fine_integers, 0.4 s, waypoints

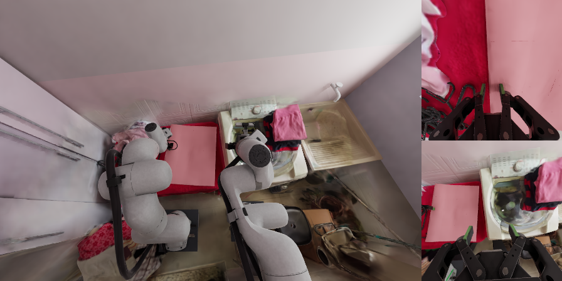R 353 -191 390, 49 -5 -87, -9 -100 1, 91. L 516 286 49, 0 1 -100, -15 -99 -1, 40. Camera 61 -8 1119, 41 -5 -91, -11 -99 0
35312,-19082,39046,30064,-1376,7875,9080,51597,28649,4889,-31253,2407,-51,3991

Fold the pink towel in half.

35313,-19082,39048,30063,-1375,7876,9080,51416,28646,4764,-31252,2427,24,6
